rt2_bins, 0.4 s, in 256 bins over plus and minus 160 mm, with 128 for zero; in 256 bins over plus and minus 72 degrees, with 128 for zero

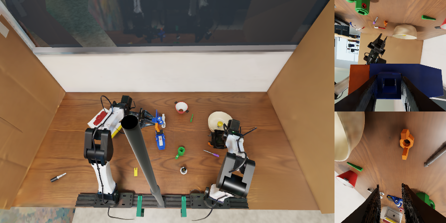R 324 -288 96, 41 34 -85, -91 10 -40, 31. L 385 49 200, -5 -94 -34, 99 -1 -12, 27. Camera -91 -44 1017, 55 2 -83, 1 -100 -1

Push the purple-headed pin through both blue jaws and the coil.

0 73 85 121 133 160 104 174 128 128 128 128 128 128 255
